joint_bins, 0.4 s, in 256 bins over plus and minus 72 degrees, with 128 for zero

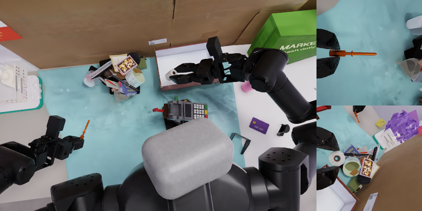R joints -25 -50 23 -122 -72 60 18, 395 -47 237, 19 82 -54, 80 -45 -40, 32. L joints -22 120 -69 -138 83 20 -3, 189 373 124, 19 -27 -94, -47 -87 16, 13. Camera 139 44 1116, 16 -2 -99, -12 -99 0

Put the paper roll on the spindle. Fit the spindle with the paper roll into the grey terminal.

137 131 128 127 128 116 139 0 134 124 167 126 118 146 94 0
